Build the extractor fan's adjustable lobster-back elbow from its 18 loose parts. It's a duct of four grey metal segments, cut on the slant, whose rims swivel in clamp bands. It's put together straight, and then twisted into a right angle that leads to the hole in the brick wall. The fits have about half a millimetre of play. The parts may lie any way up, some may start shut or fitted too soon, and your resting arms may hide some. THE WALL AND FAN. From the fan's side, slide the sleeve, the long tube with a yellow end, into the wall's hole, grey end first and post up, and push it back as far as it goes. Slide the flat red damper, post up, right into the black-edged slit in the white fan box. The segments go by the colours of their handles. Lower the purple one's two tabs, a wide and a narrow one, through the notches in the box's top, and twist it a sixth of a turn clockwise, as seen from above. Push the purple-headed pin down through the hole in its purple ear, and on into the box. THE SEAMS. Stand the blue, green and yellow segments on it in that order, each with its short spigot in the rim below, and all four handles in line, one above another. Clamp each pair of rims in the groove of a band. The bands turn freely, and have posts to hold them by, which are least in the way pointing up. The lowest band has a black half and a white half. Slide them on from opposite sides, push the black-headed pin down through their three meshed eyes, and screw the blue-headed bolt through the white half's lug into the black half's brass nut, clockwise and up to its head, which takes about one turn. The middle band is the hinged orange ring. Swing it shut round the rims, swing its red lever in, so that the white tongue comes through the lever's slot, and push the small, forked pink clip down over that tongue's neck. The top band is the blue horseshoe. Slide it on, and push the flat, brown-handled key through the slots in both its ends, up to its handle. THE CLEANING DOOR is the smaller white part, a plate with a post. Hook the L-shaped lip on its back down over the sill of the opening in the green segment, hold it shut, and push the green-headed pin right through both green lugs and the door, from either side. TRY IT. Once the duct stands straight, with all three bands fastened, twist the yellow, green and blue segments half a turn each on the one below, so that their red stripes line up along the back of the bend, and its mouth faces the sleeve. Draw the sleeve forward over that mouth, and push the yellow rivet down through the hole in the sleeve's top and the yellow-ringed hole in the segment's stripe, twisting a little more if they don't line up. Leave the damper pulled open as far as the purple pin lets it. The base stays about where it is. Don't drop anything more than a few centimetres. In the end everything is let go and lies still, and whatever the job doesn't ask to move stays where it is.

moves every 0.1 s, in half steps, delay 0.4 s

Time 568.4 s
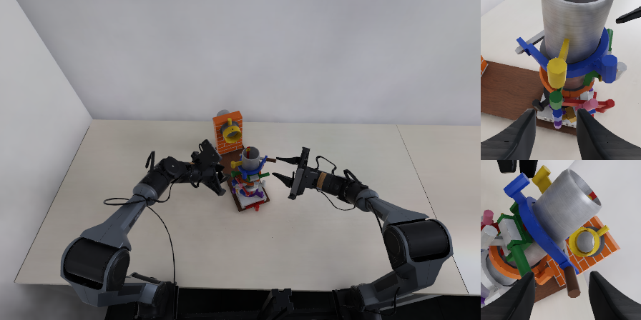C555 R525682368418525552527437573044 L487684364562568540553502415032

R510514488450500518500 L503508499
R512514489452500514506 L503506499
R513516487454502513500 L503504499
R511514490465502510500
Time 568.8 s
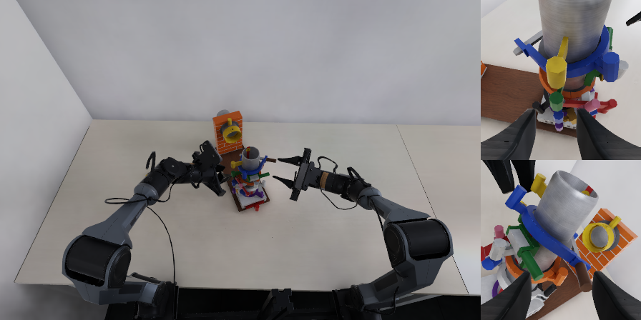C555 R526682366415527545533460585052 L487684364562567541553503415032

R511514490466502509500
R511514490466502509500
R512514493468502508500
R509510497480502506500
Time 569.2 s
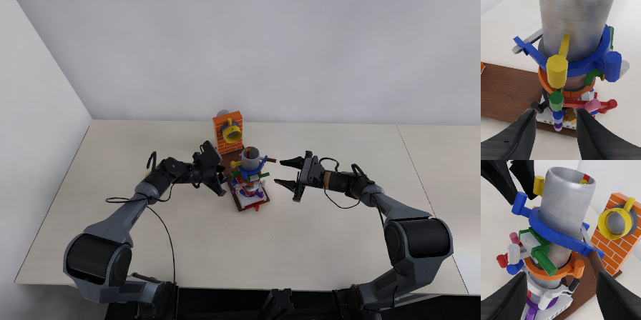C555 R527684363413531539535483592057 L487685364562567540553501415032

R507508500489502502500
R505506503
R505504503
R505504503
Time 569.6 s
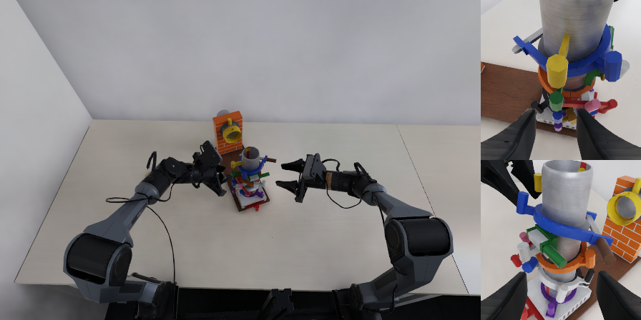C555 R528685362412534534536499593057 L487685364562567540553501415032

R505504503
R505504503
R503504502
hold
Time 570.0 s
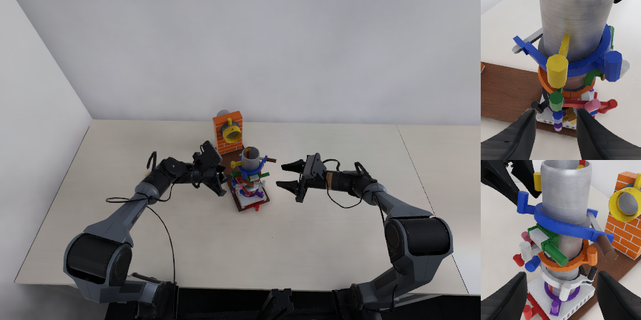C555 R528685362412534534536500593057 L487685364562567540553501415032

hold
hold
hold
L510510507500502500493
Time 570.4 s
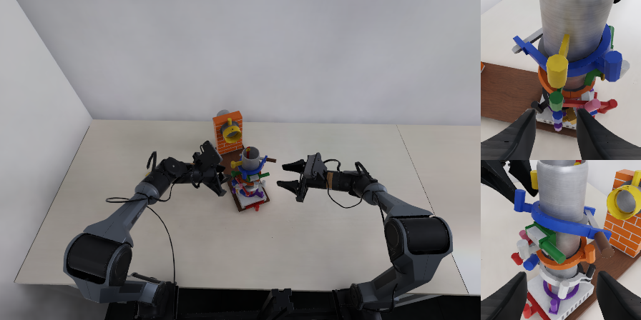C555 R529685362412534534537501593057 L487685364562567540553501415032

L518518512501502498493
L522520514
L521514516
L517512514
L516510513
L514508511
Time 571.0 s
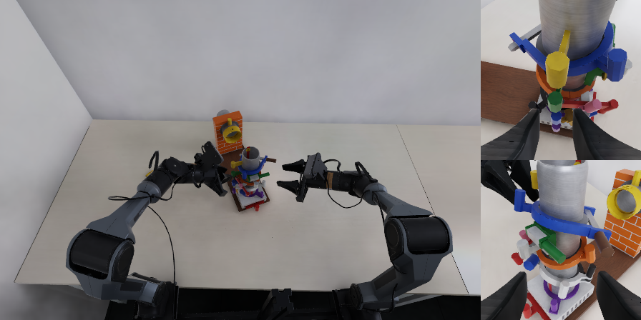C555 R529685362412534534537501593057 L489688365563568538552499415025

L513506513
L513506513
L513504513
L511500509
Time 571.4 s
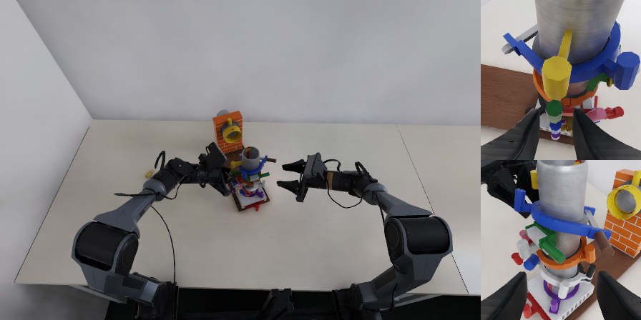C555 R529685362412534534537501593057 L491690367563567538552499415025

L507496507
L503494507
L503492507
L504494505
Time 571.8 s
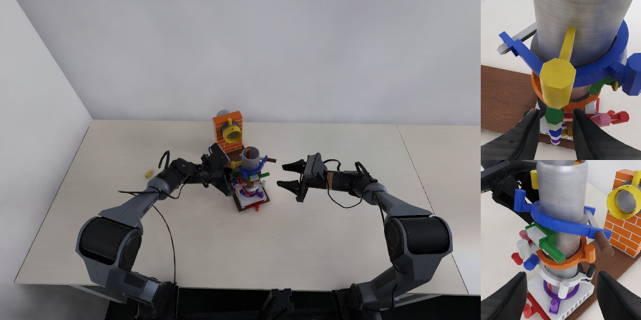C555 R529685362412534534537501593057 L493692368563568538552499415025

L502494504
hold
L502498501500500500490
L500498500500500500490
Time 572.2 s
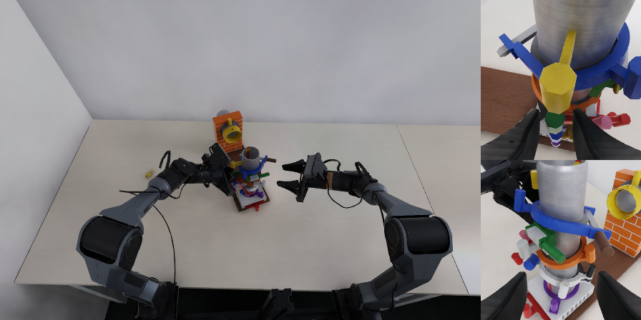C555 R529685362412534534537501593057 L493692368563567539553500415025

hold
hold
hold
hold
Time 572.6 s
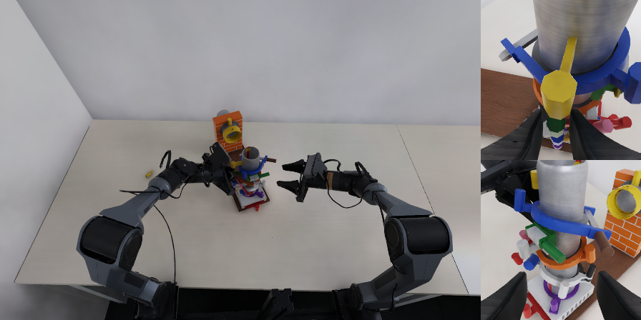C555 R529685362412534534537501593057 L493691369563567539553501415016

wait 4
L502502494499490497500
L504504491500482496500
L503504485500474493500
L501504487500478493500
L505504482498478492500
L508504481499478490500
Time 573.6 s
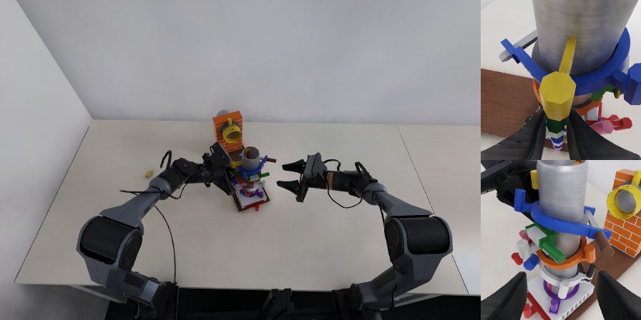C555 R529685362412534534537501593057 L493692368562567542555501417016

L510506478499474490500
L509506479498482492500
L509506479500482493500
L512506477500482493500
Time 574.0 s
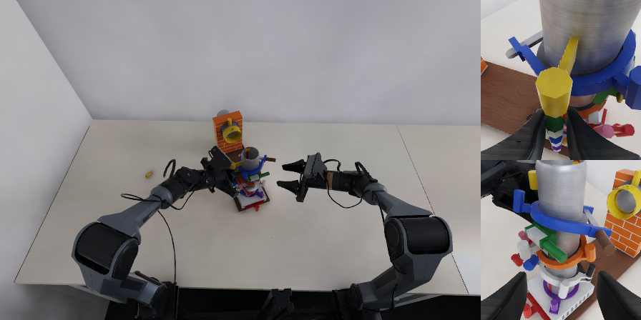C555 R529685362412534534537501593057 L493692367557564552566501425016

L514506475500480493500
L513506480498486492500
L514508478499480490500
L514510478502472489500
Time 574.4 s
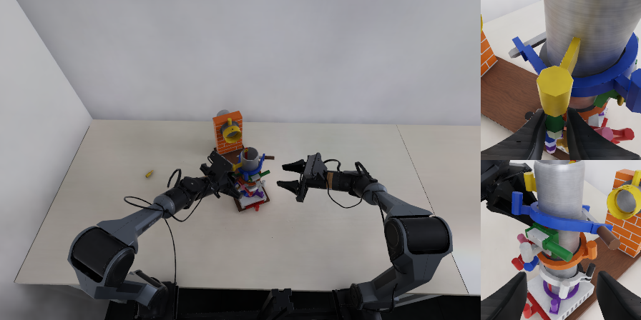C555 R529685362412534534537501593057 L494692366551561561578499437016

L513510480502476489500
L513508480503476488500
L514508483502474489500
L511512483500474493500
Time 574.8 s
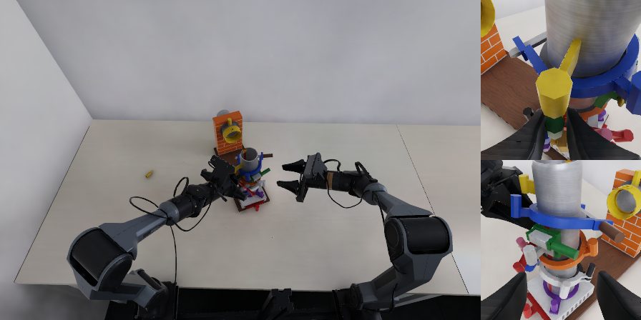C555 R529685362412534534537501593057 L495693364544560567585497447016

L509512487502478494500
L510512488502482494500
L513512487502484494500
L513512487503486495500
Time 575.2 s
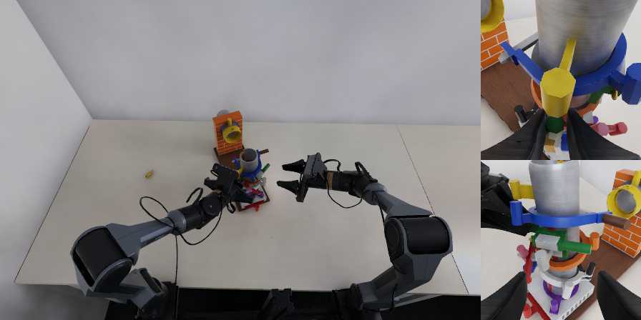C555 R529685362412534534537501593057 L497693362538555574591494459016

L509510489502490497500
L511510490502490497500
L513510492502490497500
L515508491503488495500
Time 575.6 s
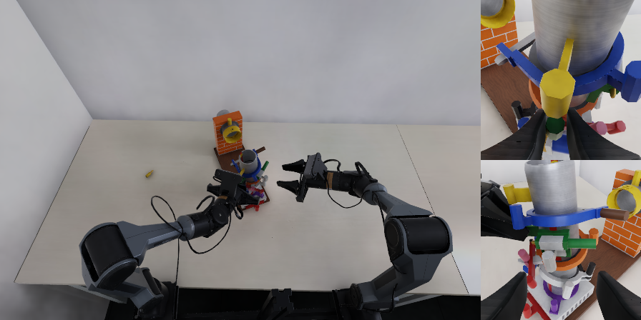C555 R529685362412534534537501593057 L499693360532552579594491468016

L517506492504488493500
L514504493504490493500
L515504495503484492500
L517504496503478492500
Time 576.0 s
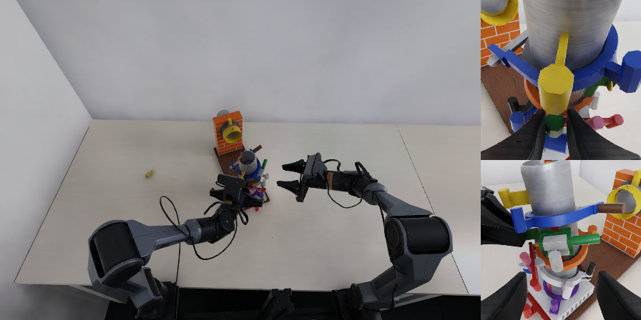C555 R529685362412534534537501593057 L501694359528550582596490473016

L517504496503474492500
L514502497503480495500
L516502498507488497500
L517500499508494498500
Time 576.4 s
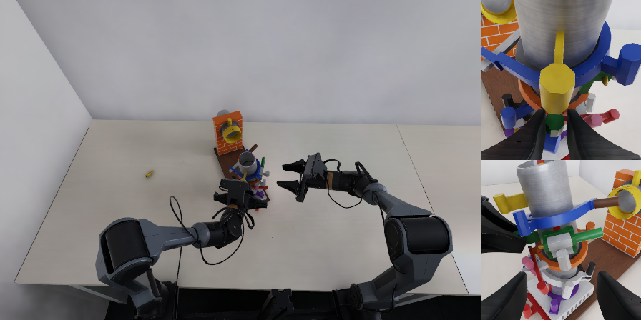C555 R529685362412534534537501593057 L503695359523547585597487481016

L520500499510496499500
L521500497510498499500
L520498499509500501500
L516498498
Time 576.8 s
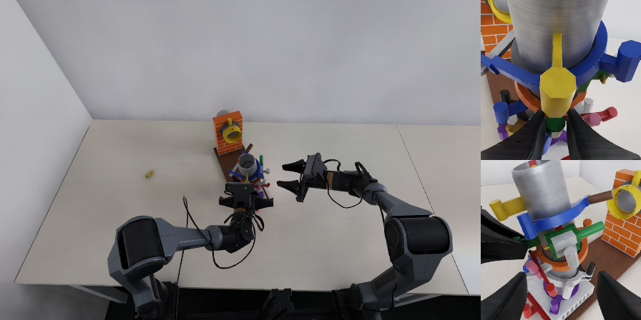C555 R529685362412534534537501593057 L505695358515544589598485490016

L510496499
L507496500
L507496500
L507496500
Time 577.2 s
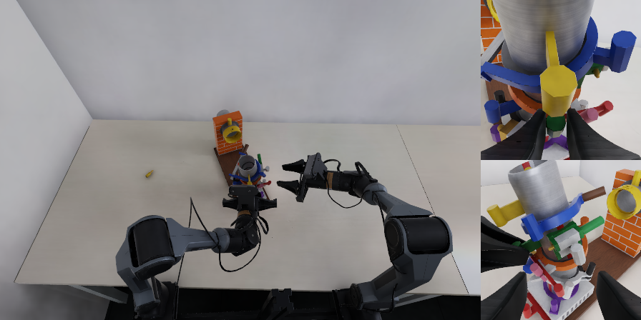C555 R529685362412534534537501593057 L507696358514541590599486491016

L506496499
L506496499
L503496499
hold
hold
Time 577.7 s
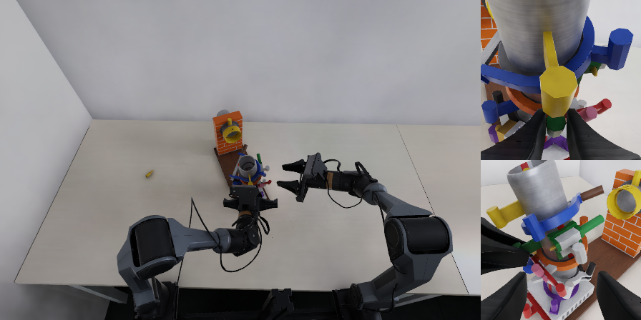C555 R529685362412534534537501593057 L508696358514541590599486491016

hold
hold
hold
L494492480500506500508
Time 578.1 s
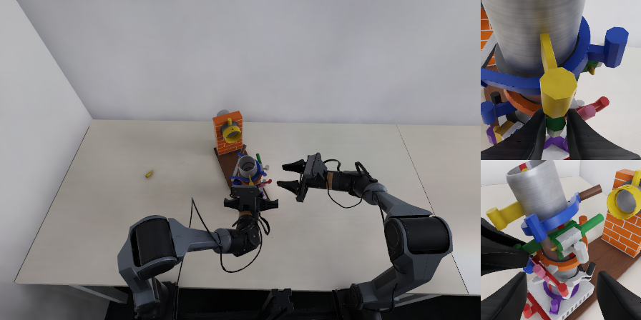C555 R529685362412534534537501593057 L508695358515540590599486490016

L487484458500514500508
L468486453502526504506
L450496460503534507500
R490506482505514496496 L439506472506540509500
R482510462510528492500 L434510481506542509500
R473512454515540488490 L432506491509542508500
R468508458516544486491 L435502498509542508500
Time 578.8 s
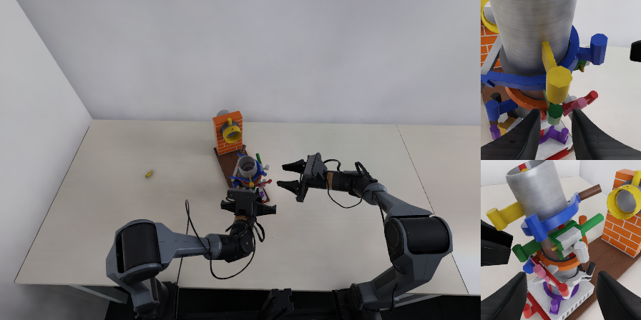C555 R529685362412534534537501593057 L505691352526537589596487477025

R467502469518544488489 L433508504508544510500
R469496478515542491492 L437514505504540512500
R484496487510530495500 L451520499500528512500
R497498493505518496500 L468520494496518509500
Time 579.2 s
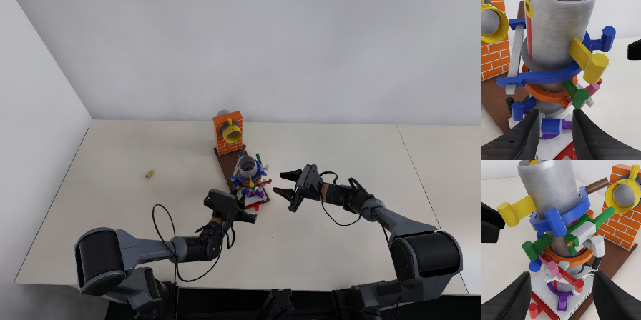C555 R524688355421536550552494585047 L495690350546533583588493454025

R489504491502518494494 L466518502497516508505
R476508482502522489494 L457514511500516507505
R474512481503524488500 L456512512498518506500
R485512486502520489500 L471508505500516504500
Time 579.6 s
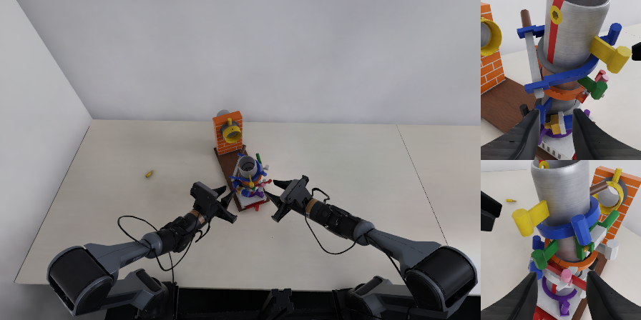C555 R520688353434535566566486574040 L488690352560532574578498438025

R487510491501518491494 L483506504497508501500
R483504496503514492494 L491504503
R479498499504512493500 L492504505
R480494501505512496500 L491502506
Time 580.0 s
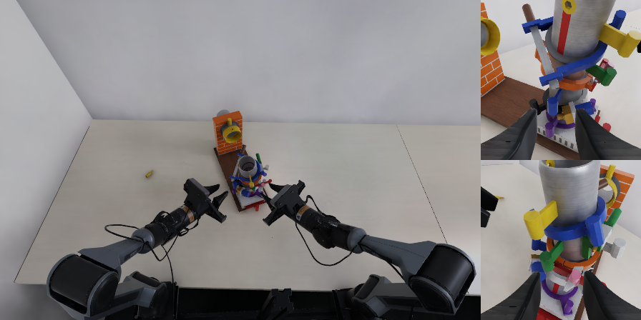C555 R516689350443537573573481566035 L482691354565534568572502430030

R478494500505512496500 L491502506
R479494499505512496500 L491504506
R484494499505510496500 L492504505
R490494501504506498500 L495502504
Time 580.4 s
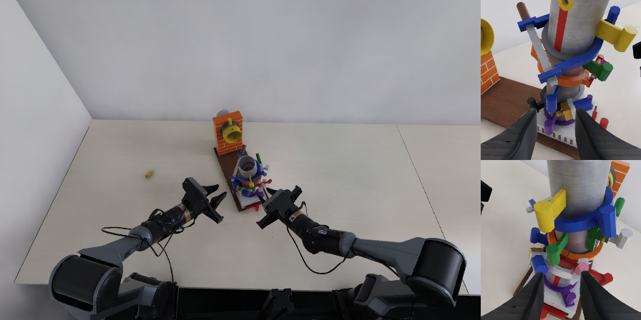C555 R514691349451540577577478560029 L482691353567534566569502428030

R493492500 L496502502
R493492500
R491492499
R491492499
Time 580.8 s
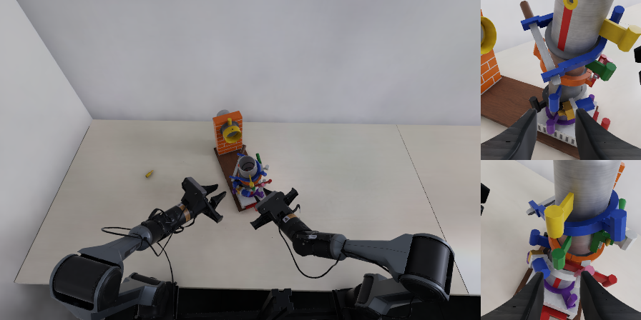C555 R512692349457540581580475555029 L482691354567534566570501429030

R494492498
R496496500
hold
hold
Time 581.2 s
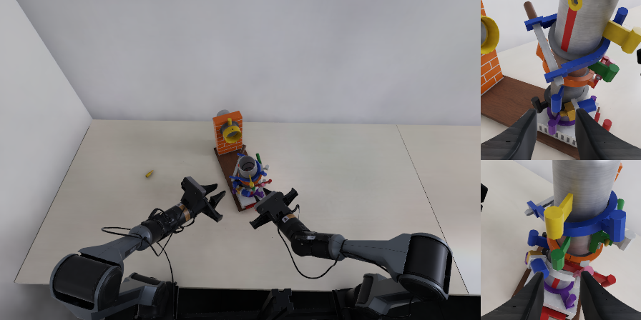C555 R512691349457539581580475554029 L482691354566534567571500430030

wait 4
R497502505
R496504509502502501500
R494506513
R493504515503502502500
R494500513
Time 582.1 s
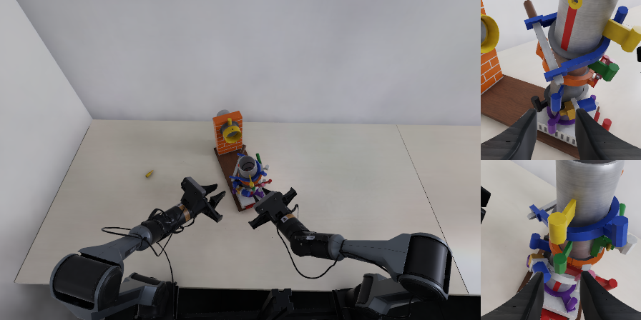C555 R511691349457539581580475555029 L481692354566534567571500430030

R494500513
R495502516502504504500
R494504517502504504500
R494504517
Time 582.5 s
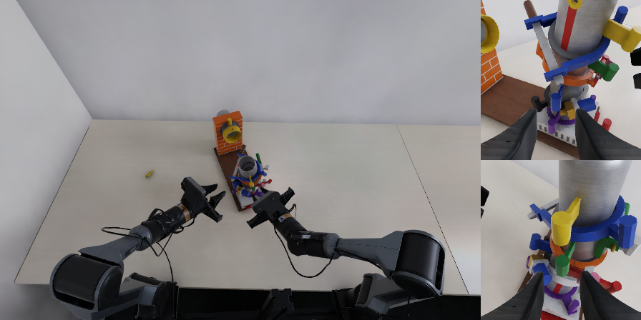C555 R509692351457538582580474554029 L481692354566534567571500430030

R494502517503504502493
R495502518502504501493
R495502518
R500504519502500501500
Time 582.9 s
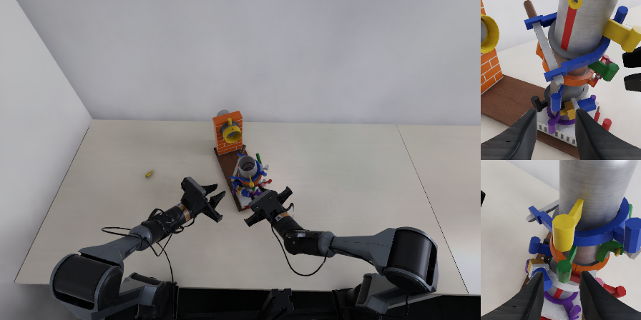C555 R508693352458537583581474553029 L481692354566534567571500430030

R503506521
R502504516
R508500510503496502495
R513498509506494502495
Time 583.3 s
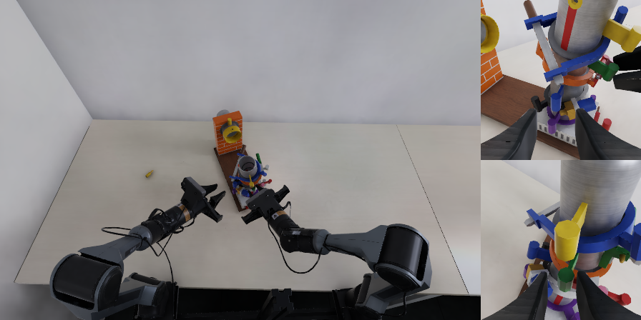C555 R507694355459537584582474551023 L481692354566534567571500430030

R517500506504494500500
R521502504506492499500
R527502506506494499500
R527500506504496500500
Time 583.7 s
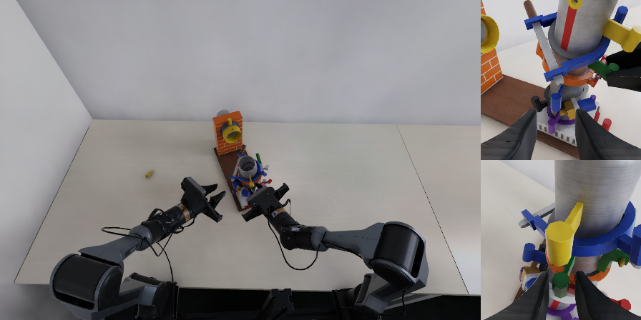C555 R507694357457535583581474552019 L481692354566534567571500430030

R526498507506496502500
R528496509506494502500
R528496509505494503500
R528494509505494503500
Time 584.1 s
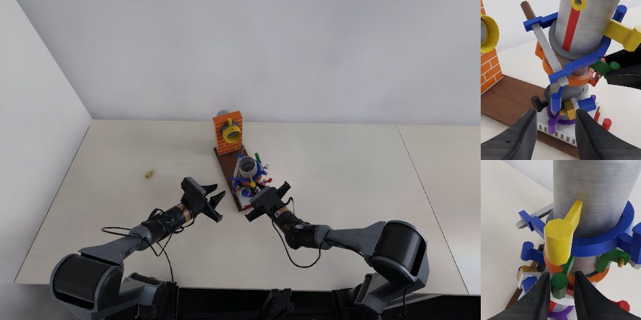C555 R509695357453533582578471556019 L481692354566534567571500430030

R525494509505494503500
R523494508506494502500
R522492510505494503500
R524492511505492503500
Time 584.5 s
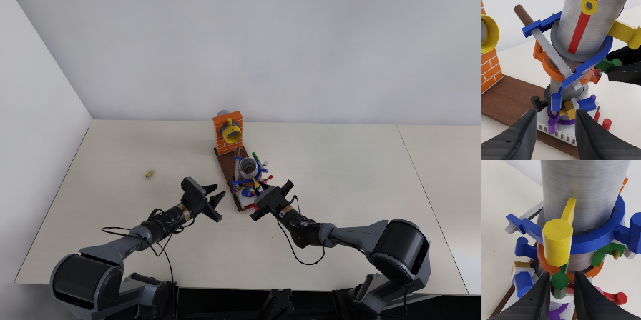C555 R511696358450531581575470559019 L481692354566534567571500430030

R522494510505492503500
R521494509505492503500
R520494510505492503500
R518494509504494505500
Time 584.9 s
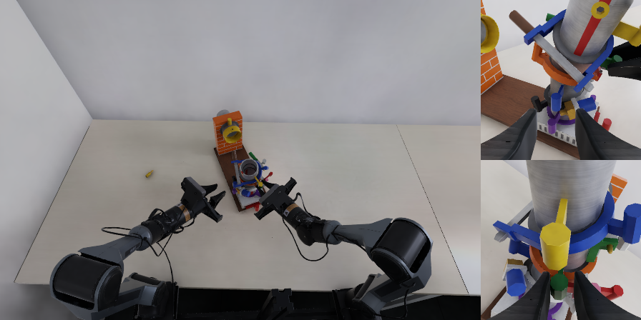C555 R514695360446529579573469561019 L481692354566534567571500430030

R517496511504492505500
R517496511504492505500
R515498510502492504500
R514498511502492504500
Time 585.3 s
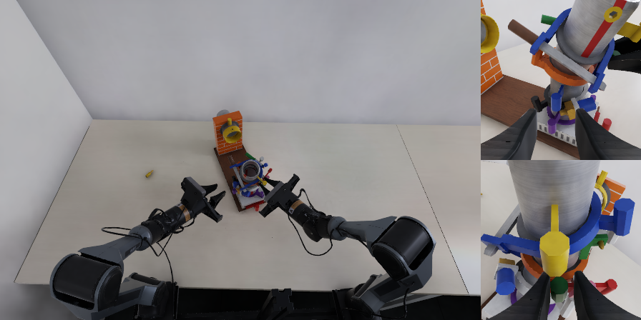C555 R516694362441526577569468564019 L481692354566534567571500430030

R515498514501490503500
R515498514501492503500
R514498516501490503500
R514496516501488503500
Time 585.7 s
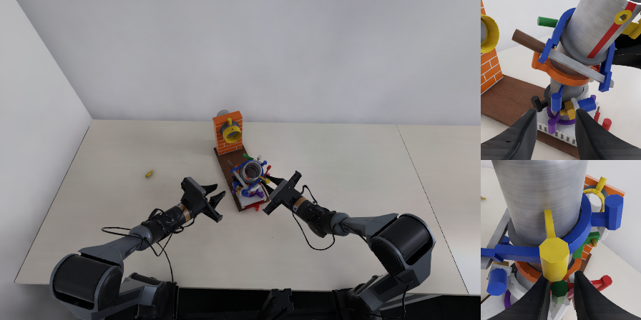C555 R517694363437524574567467567019 L481692354566534567571500430030

R514496516501490503500
R512496515501488503500
R511496517501488503500
R511496517501490503500
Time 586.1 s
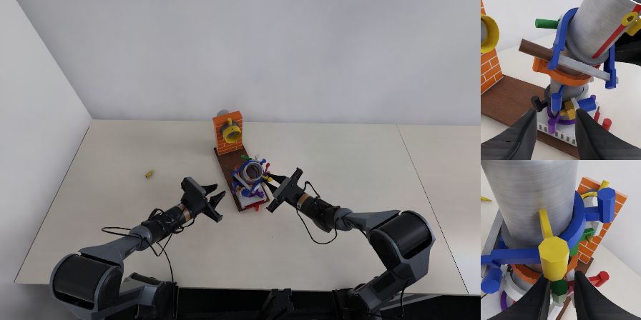C555 R519694366432523569562467571019 L481692354566534567571500430030

R511496517499488502500
R510494518499488502500
R511496517499490502500
R510494518499490502500
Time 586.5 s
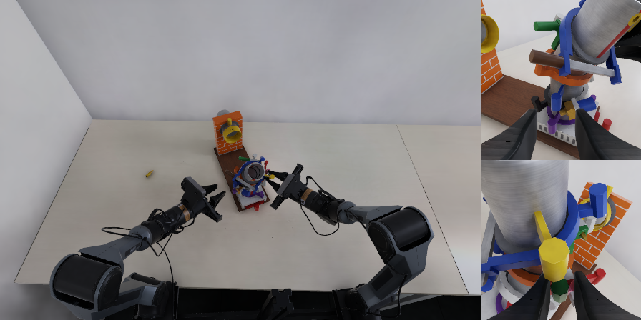C555 R519693367427521565557467575019 L481692354566534567571500430030

R510496518499488502500
R508496517499488502500
R508496517497488501500
R505496518497488501500
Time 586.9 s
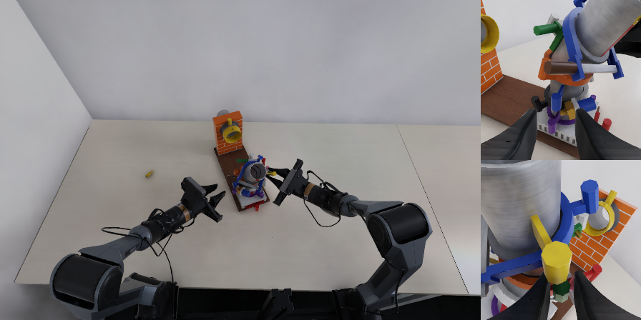C555 R520693370422521559551466579019 L481692354566534567571500430030

R506496516497490501500
R505498518496488500500
R505498518496488500500
R505498518496488500500
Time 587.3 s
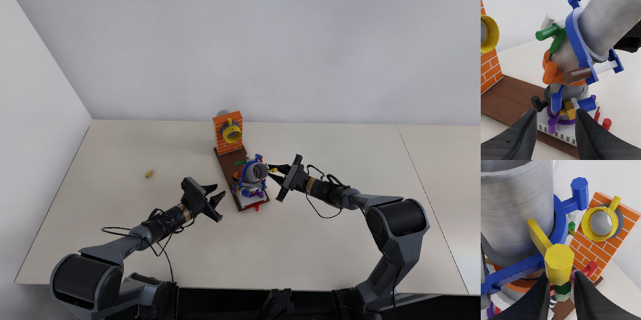C555 R520692372418520553545466583019 L481692354566534567571500430030

R505498515496488500500
R504498517496488500500
R504500517496490500500
R505500510496494500500
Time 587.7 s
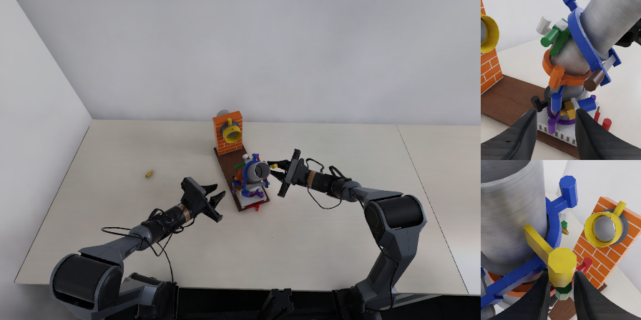C555 R519691375414520546538467586019 L481692354566534567571500430030

R507504507
R508504505
R508504505
R508504505
